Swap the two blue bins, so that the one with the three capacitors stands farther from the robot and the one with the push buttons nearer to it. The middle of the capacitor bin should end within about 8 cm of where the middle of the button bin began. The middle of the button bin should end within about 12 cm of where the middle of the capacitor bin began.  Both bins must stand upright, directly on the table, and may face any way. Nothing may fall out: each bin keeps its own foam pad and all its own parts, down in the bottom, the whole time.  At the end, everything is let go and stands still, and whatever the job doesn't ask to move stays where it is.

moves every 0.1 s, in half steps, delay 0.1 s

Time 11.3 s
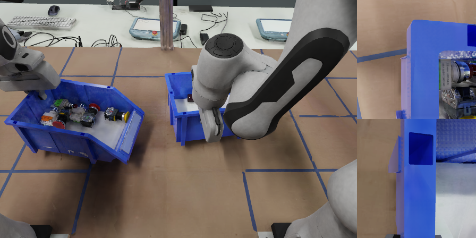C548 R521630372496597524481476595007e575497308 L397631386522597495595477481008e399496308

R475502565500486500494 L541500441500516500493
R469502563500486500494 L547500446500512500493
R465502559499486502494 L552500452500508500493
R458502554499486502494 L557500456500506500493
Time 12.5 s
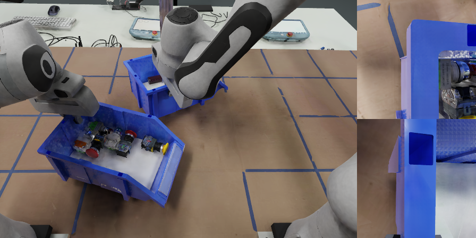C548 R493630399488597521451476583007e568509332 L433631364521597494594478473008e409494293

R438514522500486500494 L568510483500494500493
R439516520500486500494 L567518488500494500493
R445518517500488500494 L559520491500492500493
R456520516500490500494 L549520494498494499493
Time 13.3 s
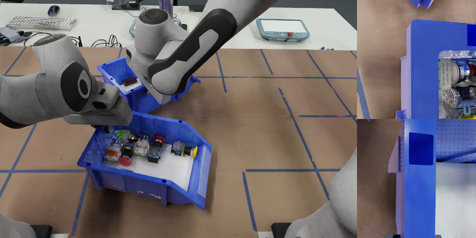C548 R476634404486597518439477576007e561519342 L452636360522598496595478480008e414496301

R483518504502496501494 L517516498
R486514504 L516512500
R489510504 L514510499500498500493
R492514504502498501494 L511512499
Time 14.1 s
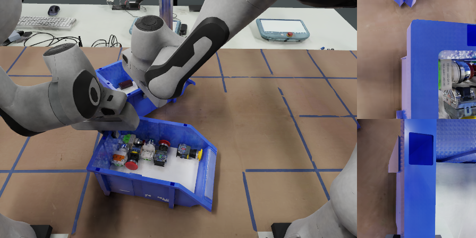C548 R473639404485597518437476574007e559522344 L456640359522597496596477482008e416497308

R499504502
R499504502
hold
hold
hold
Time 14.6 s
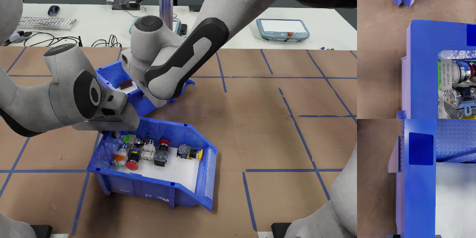C548 R473639404485597519437476574007e558523344 L456641359522597496596477482007e416497308

hold
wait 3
R500504500 L499502502
R500508500 L499504502
R500508500499500502540 L500506503500500500540
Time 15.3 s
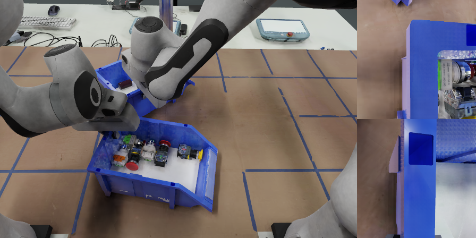C548 R473640404484597519437476574007e558523344 L456641359522597496596477482007e416498308

R500506500500500500540 L502506501500500500540
R503498500498500499540 L500498500500500500540
R505496494498500499540 L494494498499500502540
R508470491498500499529 L488470498499500502528
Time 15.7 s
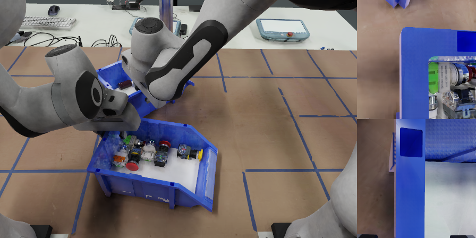C548 R472640405484597519437475574061e559522344 L456641360523597496596477482061e415497306

R513450485498500499518 L483448499499500502518
R515420484 L481420498
R513406485 L484406494
R509410489 L488408495
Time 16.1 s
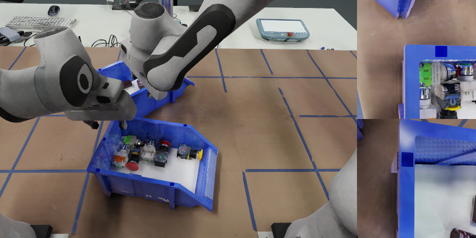C548 R474624404484597520437474574076e563515338 L455626360523597496595477481077e412494290

R509424489 L488420495
R508466491 L488464498
R506494492 L492494501
R504512495 L493512499
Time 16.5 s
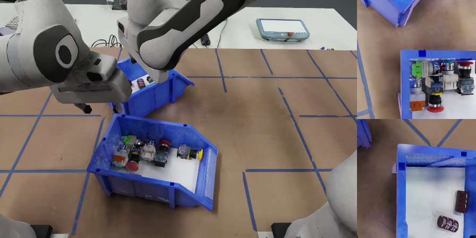C548 R475614403484597519437475574076e566510333 L454615360523597496596477482077e409494274

R503508497 L494506501
R503504497 L496502499
R503504497 L496502499
L496502499
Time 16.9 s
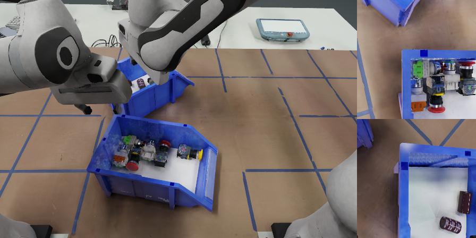C548 R475615402484597519437475574076e566510333 L453615360522597496596477482077e409494275

hold
hold
hold
hold
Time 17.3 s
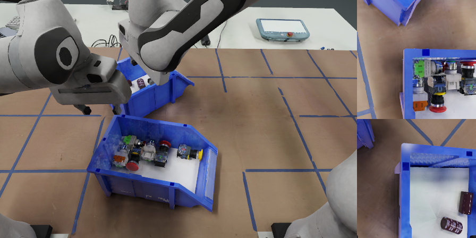C548 R475615402484597519437476574076e566510333 L453615360522597496596478482077e409494275

hold
hold
hold
hold
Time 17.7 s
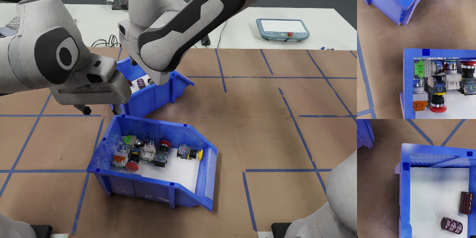C548 R475615402484597519437476574076e566510333 L453616360522597496596478482077e409494275

hold
hold
hold
hold
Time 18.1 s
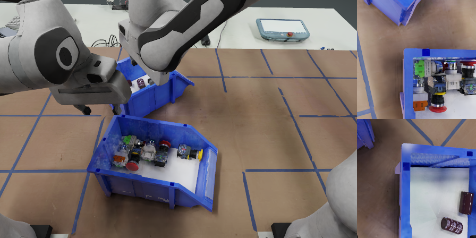C548 R475615402484597519437476574076e566510333 L453616360522597496596478482077e409494275

hold
hold
hold
hold
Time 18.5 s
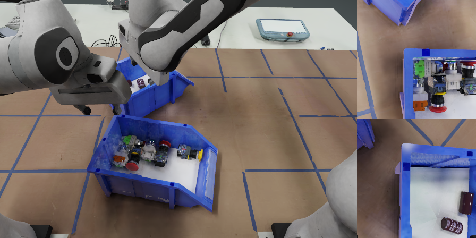C548 R475615402484597519437476574076e566510333 L453616360522597496596478482077e409494275

done
